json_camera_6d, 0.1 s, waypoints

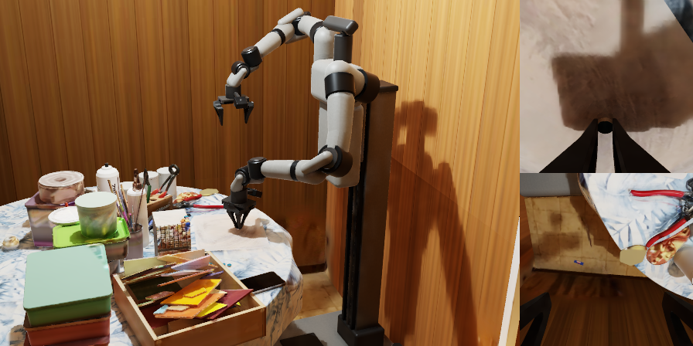R -95 -189 2197, 0 94 35, -94 11 -31, 89. L -71 176 2031, -1 94 35, 81 21 -54, 12. Camera 889, 0 -94 -34
{"right": {"position": [-0.095, -0.189, 2.197], "rotation": [0.329, 0.327, -0.886, -0.944, 0.115, -0.308], "gripper": 0.089}, "left": {"position": [-0.071, 0.176, 2.031], "rotation": [0.583, -0.275, 0.764, 0.812, 0.214, -0.543], "gripper": 0.012}}

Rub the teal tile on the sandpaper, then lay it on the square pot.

{"right": {"position": [-0.095, -0.189, 2.197], "rotation": [0.329, 0.328, -0.885, -0.944, 0.115, -0.309], "gripper": 0.089}, "left": {"position": [-0.124, 0.174, 2.025], "rotation": [0.585, -0.277, 0.763, 0.811, 0.213, -0.545], "gripper": 0.003}}
